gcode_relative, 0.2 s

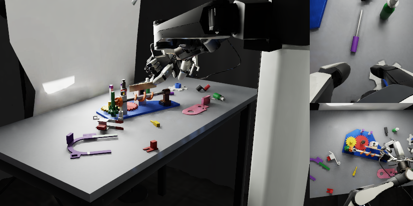R 510 -273 84, 15 34 -93, 92 -40 1, 32, tips -12 -101 80, -12 -43 86, -23 -74 14, -41 -74 7, -58 -73 -5. L 466 -53 101, 1 51 -86, 98 -20 -11, 3, tips 15 -86 74, 14 -56 74, 18 -72 14, 35 -73 4, 53 -71 -3. Camera -527 1046 492, 64 -71 -31, -74 -67 0

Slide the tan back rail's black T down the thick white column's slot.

T1 G91 G1 X0.0 Y0.0 Z0.0 A0.0 B0.0 C0.0 S38.0
T2 G91 G1 X0.8 Y0.6 Z-5.3 A-0.1 B0.1 C0.0 S0.0
